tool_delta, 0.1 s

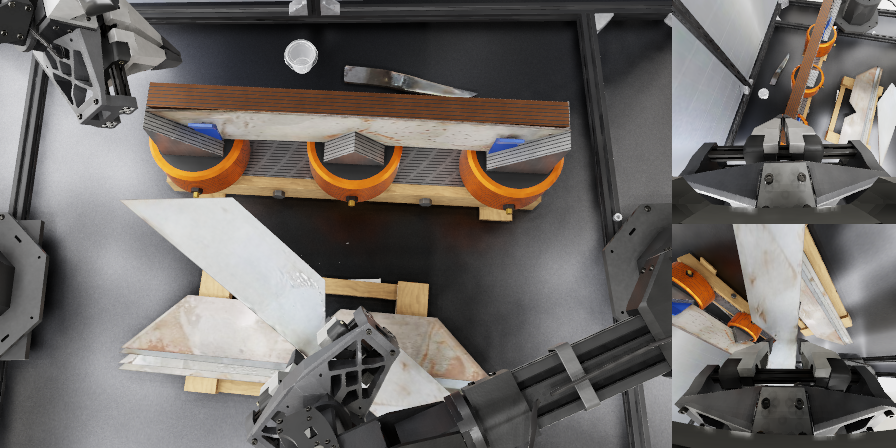R -28 625 42, -11 86 51, -71 29 -64, 44. L -175 541 323, 61 75 24, 28 8 -96, 0. Camera 805, -1 97 26, 100 1 0

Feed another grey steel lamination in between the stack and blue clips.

R487488462497486522487 L500500500500500500500
